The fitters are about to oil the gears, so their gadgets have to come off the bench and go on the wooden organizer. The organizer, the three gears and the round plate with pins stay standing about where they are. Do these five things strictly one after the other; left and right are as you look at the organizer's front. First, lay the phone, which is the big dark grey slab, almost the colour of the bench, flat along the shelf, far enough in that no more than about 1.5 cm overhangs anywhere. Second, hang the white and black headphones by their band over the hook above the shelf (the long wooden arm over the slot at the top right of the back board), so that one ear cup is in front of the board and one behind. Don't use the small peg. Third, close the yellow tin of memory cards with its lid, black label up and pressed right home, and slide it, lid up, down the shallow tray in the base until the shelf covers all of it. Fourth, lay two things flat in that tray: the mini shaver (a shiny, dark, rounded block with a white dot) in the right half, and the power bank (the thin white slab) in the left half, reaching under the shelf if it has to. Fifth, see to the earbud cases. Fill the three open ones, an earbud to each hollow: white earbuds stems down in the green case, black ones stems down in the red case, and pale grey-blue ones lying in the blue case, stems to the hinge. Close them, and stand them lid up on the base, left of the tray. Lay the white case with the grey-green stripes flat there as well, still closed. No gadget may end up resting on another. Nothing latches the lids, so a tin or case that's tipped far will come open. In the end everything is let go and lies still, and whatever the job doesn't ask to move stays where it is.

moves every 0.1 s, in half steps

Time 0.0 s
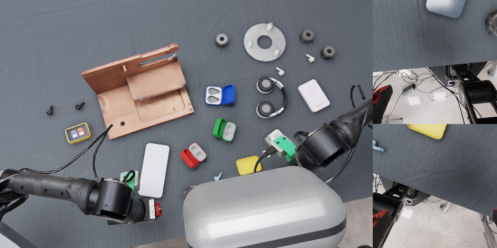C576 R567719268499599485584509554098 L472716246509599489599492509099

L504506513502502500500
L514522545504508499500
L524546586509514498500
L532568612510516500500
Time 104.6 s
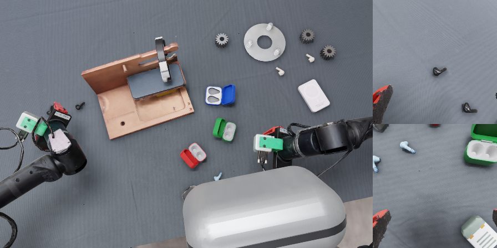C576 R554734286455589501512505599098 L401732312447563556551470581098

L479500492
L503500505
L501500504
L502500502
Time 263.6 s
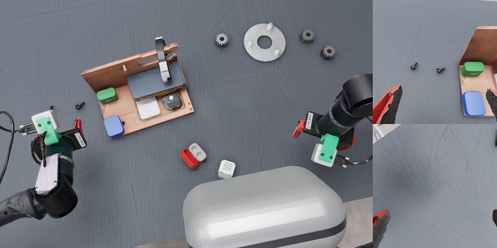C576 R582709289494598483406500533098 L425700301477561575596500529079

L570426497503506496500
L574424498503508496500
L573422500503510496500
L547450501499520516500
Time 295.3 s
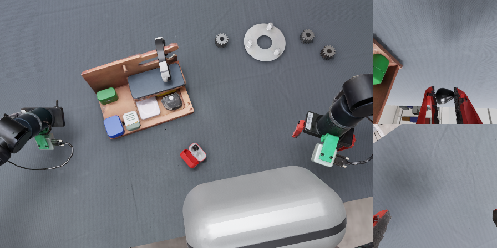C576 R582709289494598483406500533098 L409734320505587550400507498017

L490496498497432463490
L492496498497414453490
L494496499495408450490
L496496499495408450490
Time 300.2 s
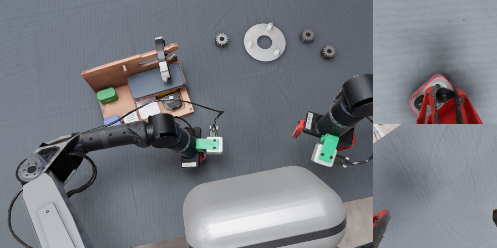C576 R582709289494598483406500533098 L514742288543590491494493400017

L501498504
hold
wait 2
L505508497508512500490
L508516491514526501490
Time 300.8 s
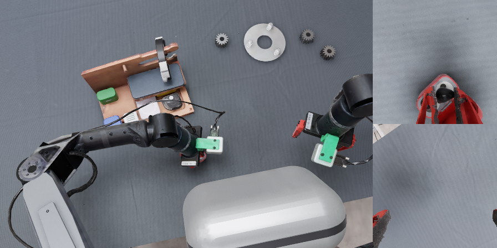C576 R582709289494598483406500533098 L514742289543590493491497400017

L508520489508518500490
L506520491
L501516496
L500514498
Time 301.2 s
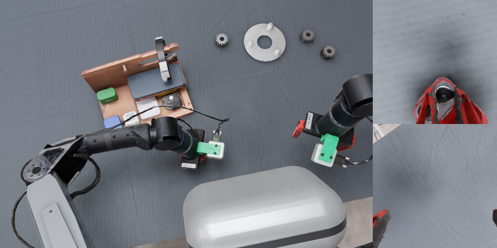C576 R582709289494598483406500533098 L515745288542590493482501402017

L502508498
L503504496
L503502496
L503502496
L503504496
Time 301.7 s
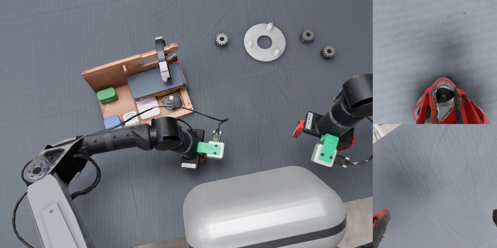C576 R582709289494598483406500533098 L515746288542590493483500402017

L503502496
L500502498500498500514
L500500500500498500510
L500500498500500500506
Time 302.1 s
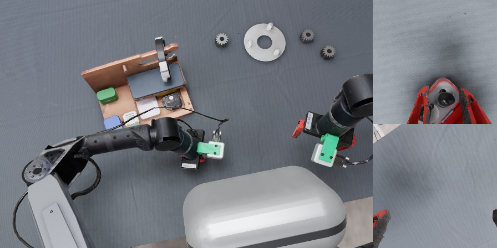C576 R582709289494598483406500533098 L515746288542590493483501401027

hold
hold
hold
L492482500
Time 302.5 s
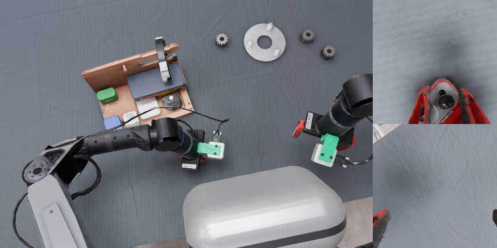C576 R582709289494598483406500533098 L515746288543590493483500401026

L484462501
L468438508500500502540
L455424512502498502540
L467450512502498500540
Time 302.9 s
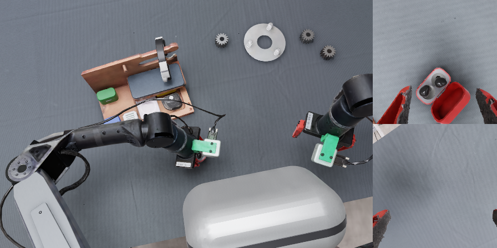C576 R582709289494598483406500533098 L512736287543590492482500402059

L482482507502498500521
L494500501500498500508
hold
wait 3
L498502498506508503500
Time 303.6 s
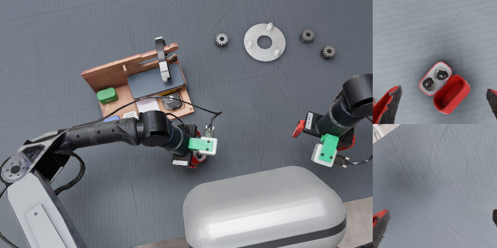C576 R582709289494598483406500533098 L509733289542590493482501402080

L495508493520532512500
L492512490538558524500
L499508494548570527500
L504500499550570528500
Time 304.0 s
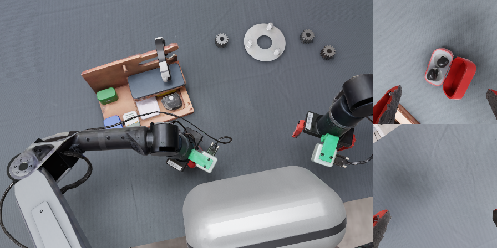C576 R582709289494598483406500533098 L506735288526596506444520420080

L506492503542560524500
L508490502528538515500
L508494502511514506500
L504498499
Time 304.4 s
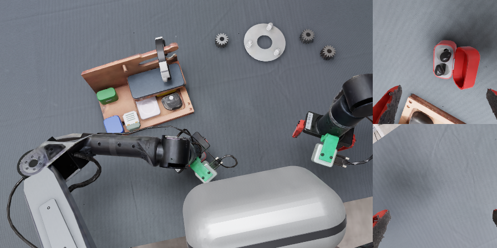C576 R582709289494598483406500533098 L507734289520597517426526438080

hold
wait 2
L498508500
L498516502
L498522500
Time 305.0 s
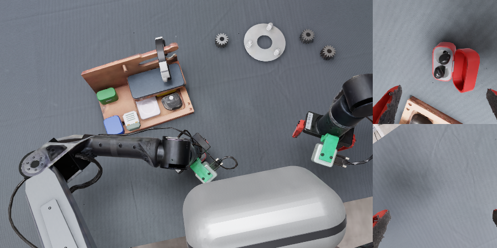C576 R582709289494598483406500533098 L508736288520597517425526439080

L498522500
L500520500
L502518500
L502518502
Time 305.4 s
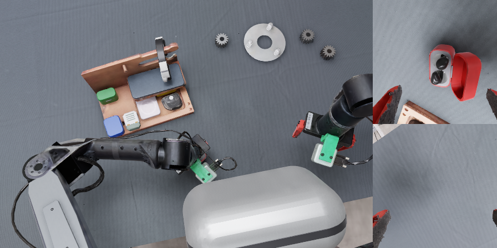C576 R582709289494598483406500533098 L508739288519597517426526438080

L502518500
L504518501
L502518500
L502518502
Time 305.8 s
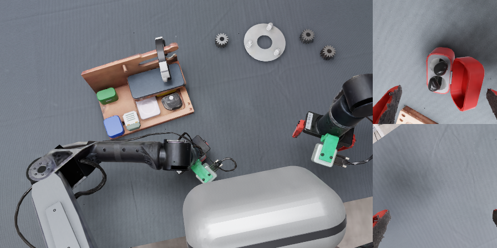C576 R582709289494598483406500533098 L508742288519597517426526438080

L502520500
L505508505
L509498508
L512486512
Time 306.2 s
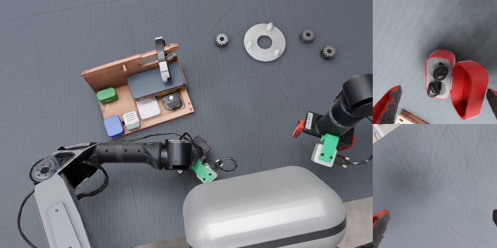C576 R582709289494598483406500533098 L509744289519597516426525438080

L512478512
L514478513
L514480511
L514484513
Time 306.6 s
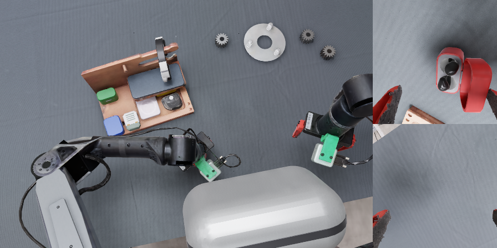C576 R582709289494598483406500533098 L511741291519597517425525438080

L514484513
L516486513
L519488516
L521492516
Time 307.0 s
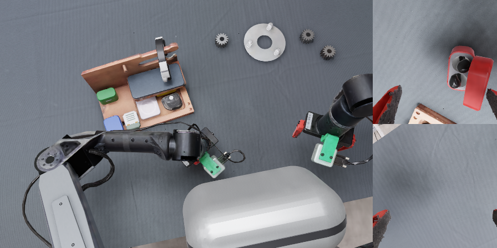C576 R582709289494598483406500533098 L513739293519597517426525438080

L523494519
L522500514
L520504512
L519506510
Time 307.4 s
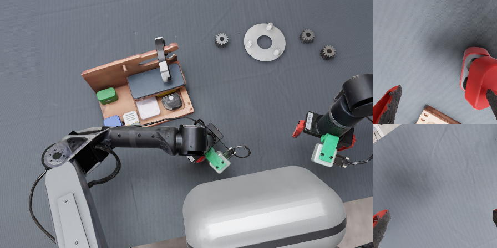C576 R582709289494598483406500533098 L517739296519597517426525438080

L516504511
L518500514
L519498516
L515484509
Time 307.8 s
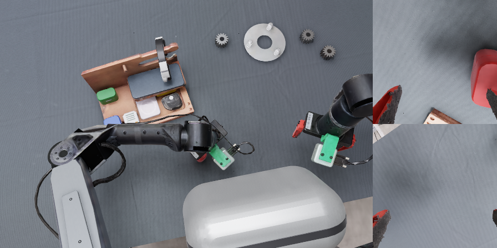C576 R582709289494598483406500533098 L519740298519597516426525438080

L506472501
L504460491
L504456478
L506446469
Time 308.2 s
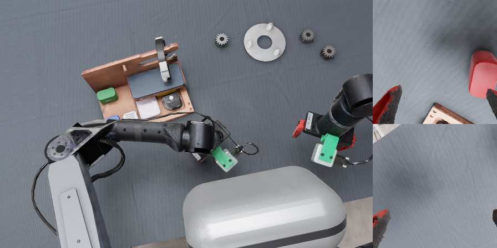C576 R582709289494598483406500533098 L520734296519597516426525438080

L508438461
L507460475507524505500
L503486493511546508500
L500500500512564510500
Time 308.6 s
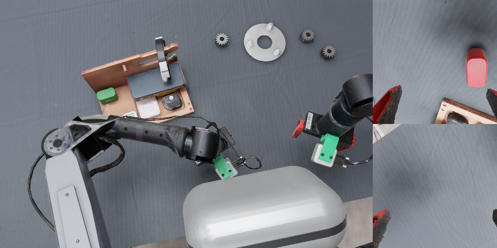C576 R582709289494598483406500533098 L521726291519597517416525452080

L500500502516578513500
L500500500516582513500
L500500500516582513500
L498500500512564510500
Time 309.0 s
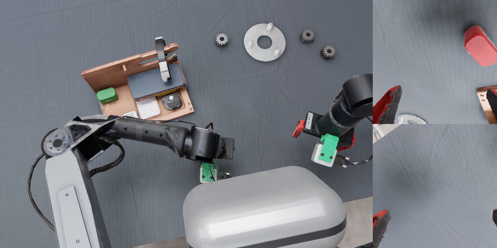C576 R582709289494598483406500533098 L522726291519597517403516519080

L498500502511548508500
L498500502505524505500
hold
hold
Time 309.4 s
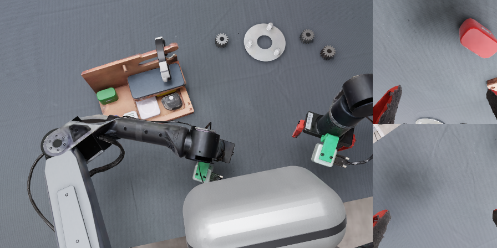C576 R582709289494598483406500533098 L522726290519597517407512535080

hold
L496502501500502500500
L491508502502508500500
L485518501504516499500
L480530500507524497500
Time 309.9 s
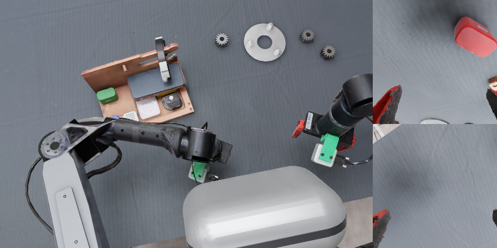C576 R582709289494598483406500533098 L521727291520596518410511541080

L474536499508528500500
L468540498510530500500
L466540496512532500500
L463542493512530502500
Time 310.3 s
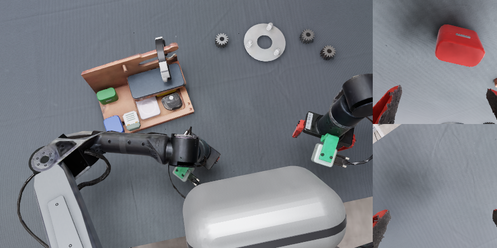C576 R582709289494598483406500533098 L515735291524595520423507563080

L465538491509526504500
L471534490509524504500
L477526492508518502500
L485516493504510501500
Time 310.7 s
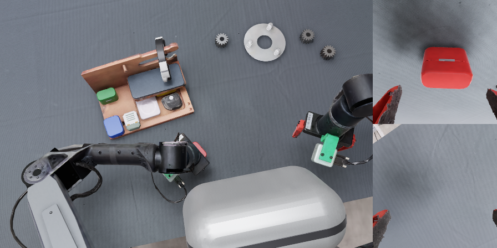C576 R582709289494598483406500533098 L509742289525594522436499577080

L493506497
hold
hold
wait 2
L502510502
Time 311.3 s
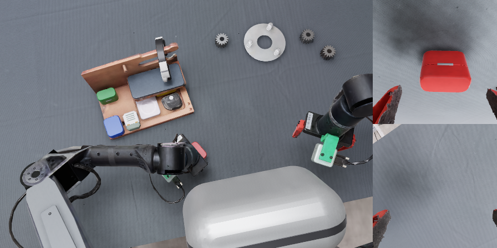C576 R582709289494598483406500533098 L509742289525594522436499577080

L506518503
L506522503
L506520503
L507520503
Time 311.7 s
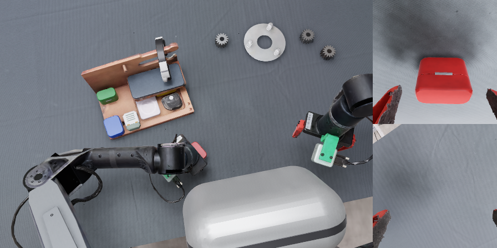C576 R582709289494598483406500533098 L509746290525594523436499577080

L510520502
L510518502
L507516503
L507516503
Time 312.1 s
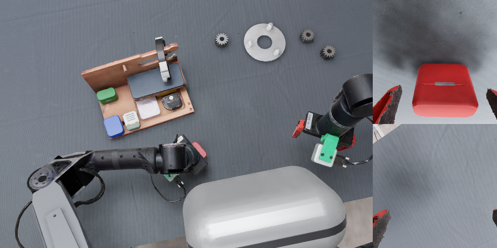C576 R582709289494598483406500533098 L509749290525594522436499577080

L507516503
L508518502
L508516502
L506510501
